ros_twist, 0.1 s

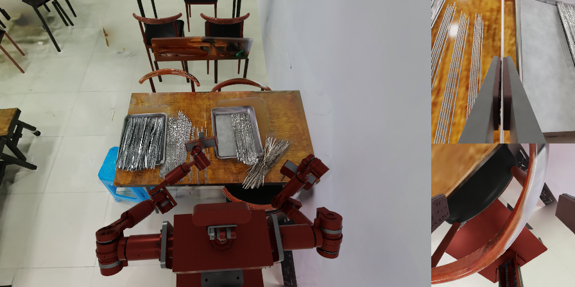R 309 -407 67, -3 0 -100, -68 -73 2, 94. L 601 37 117, 66 -17 -73, 2 -97 24, 1. Camera -113 23 1287, 50 -3 -87, -6 -100 0

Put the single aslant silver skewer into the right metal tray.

right_twist: {linear: {x: 0.000, y: 0.000, z: 0.000}, angular: {x: 0.00, y: 0.00, z: 0.00}}
right_gripper: {position: 0.093}
left_twist: {linear: {x: 0.004, y: -0.040, z: -0.012}, angular: {x: -0.04, y: 0.00, z: 0.01}}
left_gripper: {position: 0.000}
